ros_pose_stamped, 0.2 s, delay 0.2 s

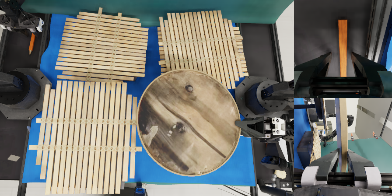R -123 -266 226, 7 98 20, -2 -20 98, 10. L 271 495 11, 0 0 -100, -3 -100 0, 38. Camera -184 28 791, 23 -5 -97, 2 -100 5
right_pose: {position: {x: -0.1228, y: -0.2665, z: 0.2265}, orientation: {x: 0.022, y: 0.633, z: 0.774, w: 0.032}}
right_gripper: {position: 0.0096}
left_pose: {position: {x: 0.2707, y: 0.4947, z: 0.0111}, orientation: {x: 1.000, y: -0.015, z: -0.001, w: 0.002}}
left_gripper: {position: 0.0378}

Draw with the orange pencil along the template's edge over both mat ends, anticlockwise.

right_pose: {position: {x: -0.1262, y: -0.1888, z: 0.2460}, orientation: {x: 0.072, y: 0.650, z: 0.752, w: 0.080}}
right_gripper: {position: 0.0000}
left_pose: {position: {x: 0.2704, y: 0.4926, z: 0.0109}, orientation: {x: 1.000, y: -0.011, z: 0.000, w: 0.001}}
left_gripper: {position: 0.0000}
